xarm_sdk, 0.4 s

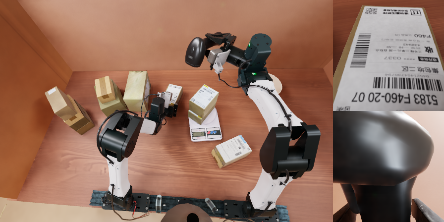R 533 -65 391, 54 84 7, 20 -21 96, 55. L 494 100 36, 83 -24 -49, -28 -96 0, 84. Camera -3 3 822, 49 12 -86, 7 -99 -9
right.set_servo_cartesian([532.8, -65.5, 391.1, 85.8, -16.2, 148.5])
right.set_gripper_position(507)
left.set_servo_cartesian([493.7, 99.5, 36.4, 179.8, -60.4, -16.1])
left.set_gripper_position(778)

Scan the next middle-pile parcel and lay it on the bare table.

right.set_servo_cartesian([532.8, -65.5, 390.9, 85.8, -16.2, 148.5])
right.set_gripper_position(142)
left.set_servo_cartesian([493.6, 101.2, 33.4, 181.0, -60.1, -16.8])
left.set_gripper_position(593)
